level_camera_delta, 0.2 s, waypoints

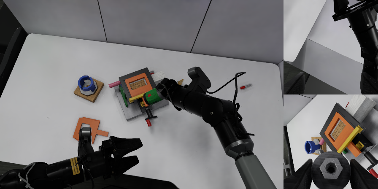R 73 619 269, -48 70 53, 63 70 -35, 44. L -18 548 73, 91 27 31, 13 -91 40, 69. Camera 870, 0 92 38, 100 0 0

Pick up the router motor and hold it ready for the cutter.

R475499462491501515456 L499517500489490495499
